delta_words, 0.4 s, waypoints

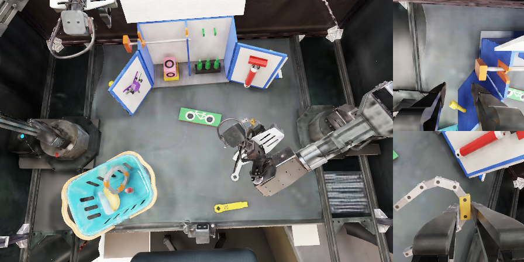R 174 641 187, 9 57 82, 60 -69 41, 12. L -271 521 446, 1 100 0, 100 -1 9, 32. Camera 814, -1 97 25, 100 1 0

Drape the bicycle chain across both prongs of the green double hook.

R left 33 up 18 away 39 tipaway 8 ccw 6 tipright 5 close 12 L right 0 tipaway 0 open 1
